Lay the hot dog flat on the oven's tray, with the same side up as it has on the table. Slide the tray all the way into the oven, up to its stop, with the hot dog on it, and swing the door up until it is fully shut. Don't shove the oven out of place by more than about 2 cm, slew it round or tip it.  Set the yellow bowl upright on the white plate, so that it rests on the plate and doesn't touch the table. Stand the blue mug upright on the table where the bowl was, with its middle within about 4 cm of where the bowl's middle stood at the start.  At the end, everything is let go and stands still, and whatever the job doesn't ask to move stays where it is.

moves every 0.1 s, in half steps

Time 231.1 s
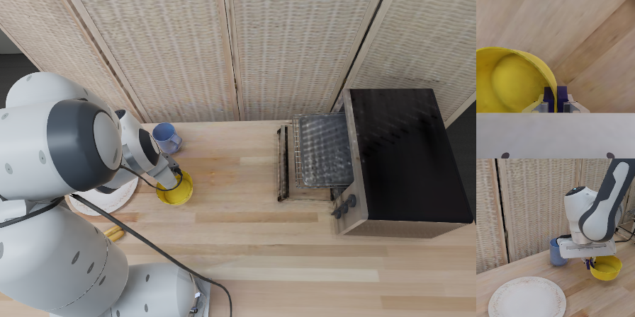C563 R421719341519597483565475428003e430571286

R502486477494500503498
R501486482494500503498
R499486483494500503498
R501486484494500503498
R501486484
R501486484
R499486486
R499486486
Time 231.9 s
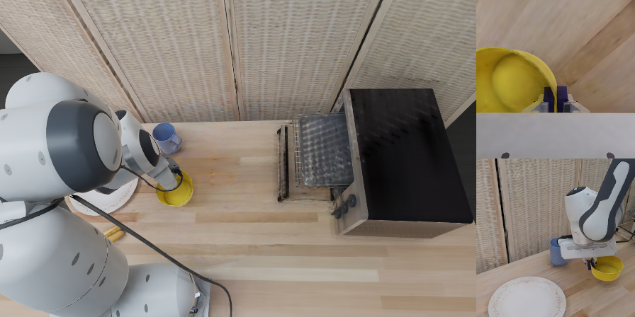C563 R422719340519597482565474428003e430570286

R500486489
R500486489
R500486489
R501488490
R501490493
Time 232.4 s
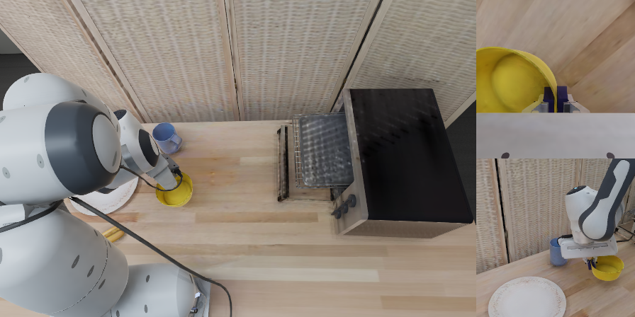C563 R421718340518596481565474429003e430570285

R501492493
R501492493
R500492494
R500492494
R500492494
R500492494
R500492494
R500494494
R501494496
